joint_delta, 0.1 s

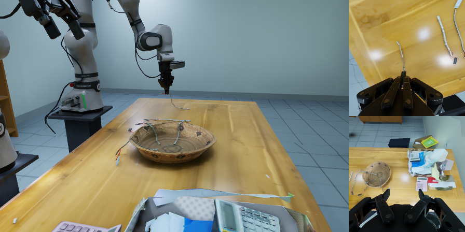R joints -2 -64 -9 -164 -7 126 -6, 342 -362 387, 44 -2 -90, 0 -100 2, 89. L joints 10 2 14 -155 -5 159 51, 378 476 93, 4 -1 -100, -38 -93 -1, 4. Camera 646 -858 391, -16 94 -31, 99 17 0

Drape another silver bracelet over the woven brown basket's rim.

L514331499501576335431496
